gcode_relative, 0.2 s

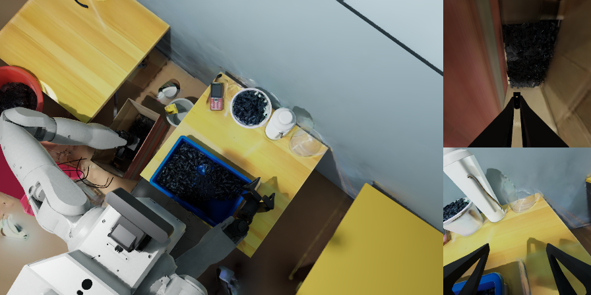R 437 -257 606, 92 -4 -38, -16 -94 -30, 89. L 272 400 242, 15 0 -99, -13 99 -2, 9. Camera 290 -124 1962, 13 8 -99, 59 -81 1

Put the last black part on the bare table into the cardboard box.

T1 G91 G1 X0.0 Y0.0 Z0.0 A0.0 B0.0 C0.0 S89.3
T2 G91 G1 X-3.4 Y5.5 Z-50.6 A0.6 B0.2 C0.2 S2.4
